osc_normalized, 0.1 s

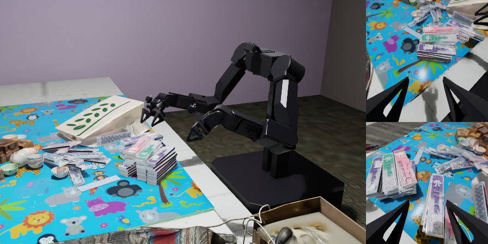R 613 -133 167, 69 40 -60, 50 -86 0, 77. L 522 276 234, 57 -43 -70, -60 -80 0, 72. Camera 1076 1686 853, -32 -88 -34, -94 34 0

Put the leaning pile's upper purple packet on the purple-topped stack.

[-0.002, -0.015, -0.024, -0.005, -0.012, -0.021, -0.56, 0.000, 0.000, 0.000, 0.000, 0.000, 0.000, -0.44]
